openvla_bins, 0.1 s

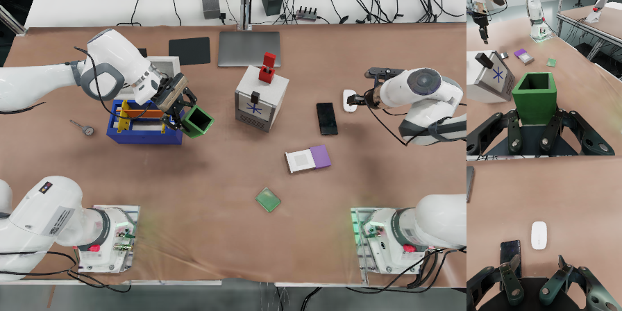R 516 -203 927, 10 -4 99, 99 11 -10, 85. L -139 -115 798, 58 52 63, -48 84 -26, 65. Camera 933, -2 -31 -95

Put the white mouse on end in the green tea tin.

129 128 131 128 128 128 255 128 128 128 128 128 128 78
